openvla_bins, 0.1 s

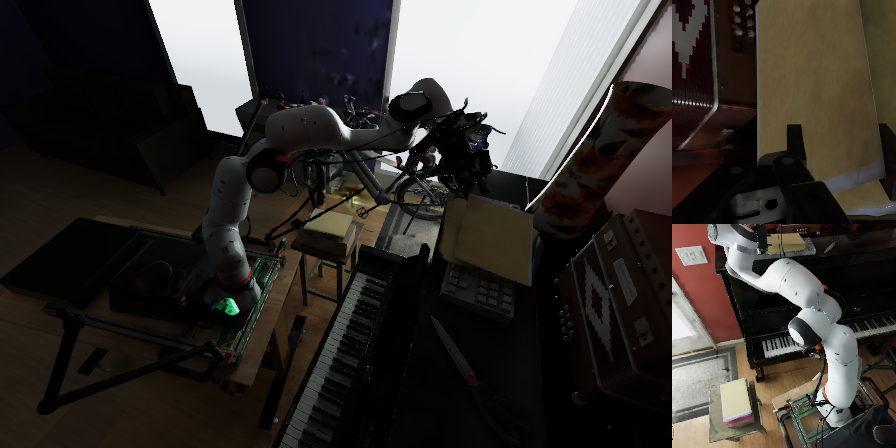R 345 -69 721, 29 91 -30, -44 41 80, 39. Camera 1102, 0 -71 -70

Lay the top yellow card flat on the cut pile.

125 123 132 128 129 128 117
